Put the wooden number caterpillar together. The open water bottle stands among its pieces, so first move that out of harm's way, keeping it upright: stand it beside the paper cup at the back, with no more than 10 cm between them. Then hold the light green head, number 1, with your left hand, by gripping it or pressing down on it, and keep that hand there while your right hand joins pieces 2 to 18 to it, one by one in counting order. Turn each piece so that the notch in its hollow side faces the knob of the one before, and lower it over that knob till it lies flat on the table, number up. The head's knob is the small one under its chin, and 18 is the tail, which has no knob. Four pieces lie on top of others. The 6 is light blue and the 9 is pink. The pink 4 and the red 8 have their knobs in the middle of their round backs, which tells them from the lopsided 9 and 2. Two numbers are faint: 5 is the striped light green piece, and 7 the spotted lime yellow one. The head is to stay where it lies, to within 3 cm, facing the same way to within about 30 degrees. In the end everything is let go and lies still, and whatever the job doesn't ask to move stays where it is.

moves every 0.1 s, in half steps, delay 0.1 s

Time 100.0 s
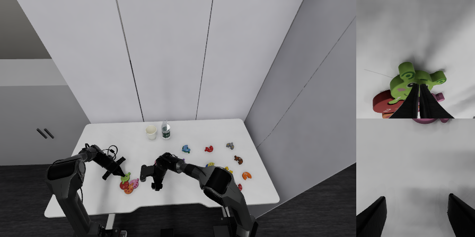C546 R470708331470595494496505600063 L425716344551584484565474571000

R556496496510526492500 L499508497
R561496499511528493500 L499508497
R568496499514532492500 L499508497
R561494499513528494500 L499508497
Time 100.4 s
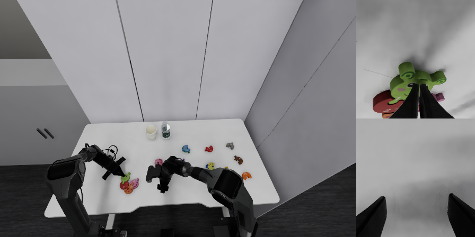C546 R480708330475597502510501599063 L425716344551584484565474571000

R563494500514528497500 L499508497
R570496500515530498500 L498508499
R563496500513528498500 L499508497
R567496501513530501500 L499508497
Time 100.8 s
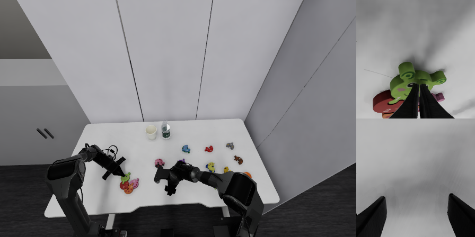C546 R493708329481597512529494595063 L425716344551584484565474571000

R573494499515530502500 L499508497
R569494502514528504500 L499508497
R572496504514530504500 L499508497
R576496506515532506500 L499508497
